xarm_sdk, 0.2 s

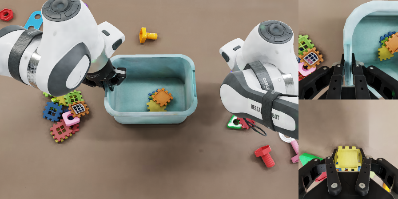R 523 -241 10, 0 0 -100, 99 -15 0, 50. L 489 130 101, 1 -12 -99, 7 -99 12, 14. Camera 150 0 856, 38 2 -93, 6 -100 1
right.set_servo_cartesian([523.2, -241.1, 10.1, -179.9, -0.1, 81.6])
right.set_gripper_position(489)
left.set_servo_cartesian([489.1, 129.9, 100.8, 173.1, -0.3, 4.0])
left.set_gripper_position(139)

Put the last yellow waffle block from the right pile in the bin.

right.set_servo_cartesian([517.4, -243.1, 14.3, -179.5, 0.1, 81.6])
right.set_gripper_position(346)
left.set_gripper_position(1)
